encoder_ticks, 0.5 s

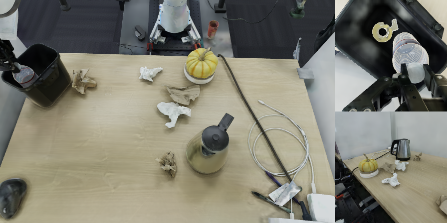R joints -34 34 -20 -74 13 107 20, 480 -534 203, -1 2 -100, 97 25 0, 27. Camera 928 -44 766, -45 1 -89, 0 100 1
1665,2438,1816,1202,2194,3265,2275,27

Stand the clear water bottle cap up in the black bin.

1672,2421,1815,1169,2192,3292,2273,0
